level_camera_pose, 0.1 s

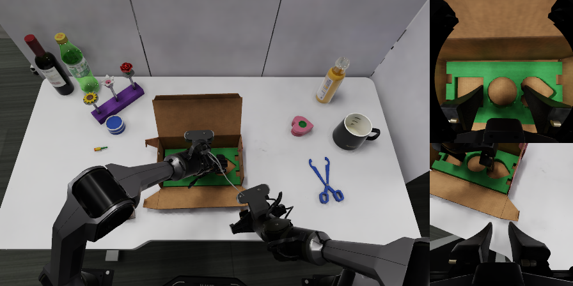R 96 794 198, -19 86 47, 94 1 35, 31. L -35 837 348, 0 95 32, 100 0 3, 82. Camera 853, 0 89 45, 100 0 0
R524698299481586547594501535031 L491709337500595532600500503082

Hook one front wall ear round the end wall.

R524700298481587545593501537032 L487715334494596527600505504076
